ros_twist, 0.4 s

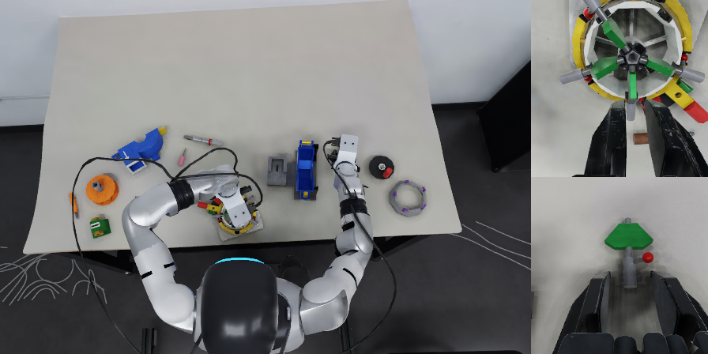R 434 -258 10, 73 -10 -68, -14 -99 -1, 30. L 276 56 73, 0 0 -100, -43 90 0, 13. Camera -10 -36 1051, 34 0 -94, -1 -100 -1

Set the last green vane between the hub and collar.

right_twist: {linear: {x: 0.000, y: 0.000, z: 0.000}, angular: {x: 0.00, y: 0.00, z: 0.00}}
right_gripper: {position: 0.027}
left_twist: {linear: {x: 0.000, y: 0.002, z: -0.001}, angular: {x: 0.00, y: 0.00, z: 0.00}}
left_gripper: {position: 0.013}
